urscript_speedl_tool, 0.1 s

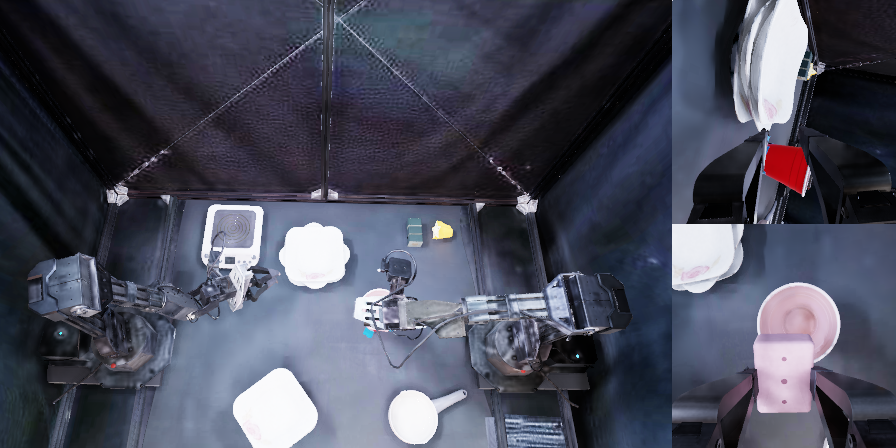R 134 1055 278, -9 96 26, 99 12 -11, 35. L -117 1143 395, 79 38 48, 28 -92 28, 22. Camera 1243, 3 90 43, 100 -3 0

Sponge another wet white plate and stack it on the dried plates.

speedl(in_tool([0.000, 0.000, 0.000, 0.00, 0.00, 0.00]), a=5) # right
rq_move(255) # right
speedl(in_tool([-0.002, -0.040, 0.047, -0.06, -0.01, 0.00]), a=5) # left
rq_move(161) # left
